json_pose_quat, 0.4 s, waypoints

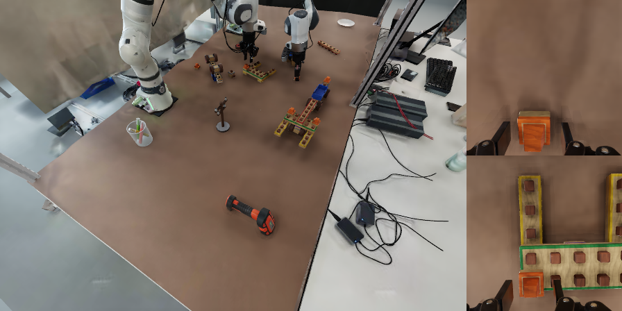R 303 -1 93, 3 1 -100, 97 -25 2, 45. L 618 82 19, 20 4 -98, -22 98 0, 54. Camera 821 -1087 765, -29 48 -83, 87 49 -2
{"right": {"position": [0.303, -0.001, 0.093], "rotation": [0.003, 0.789, 0.614, 0.014], "gripper": 0.045}, "left": {"position": [0.618, 0.082, 0.019], "rotation": [0.102, -0.109, 0.989, 0.010], "gripper": 0.054}}

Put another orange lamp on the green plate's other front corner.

{"right": {"position": [0.298, -0.008, 0.110], "rotation": [0.004, 0.787, 0.616, 0.002]}, "left": {"position": [0.619, 0.081, 0.019], "rotation": [0.105, -0.105, 0.989, 0.012]}}
